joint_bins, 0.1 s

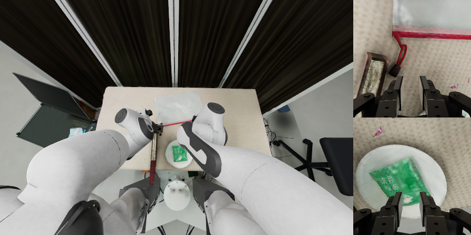R joints -9 -8 32 -153 30 133 -28, 320 -63 125, -26 21 -94, -32 -94 -13, 20. L joints -33 3 18 -154 -56 155 -26, 401 124 76, 6 -35 -93, 29 -89 36, 19. Camera 197 10 866, 36 1 -93, 3 -100 0

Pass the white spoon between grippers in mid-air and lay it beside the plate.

125 136 124 139 125 120 133 80 128 130 132 130 147 128 109 72
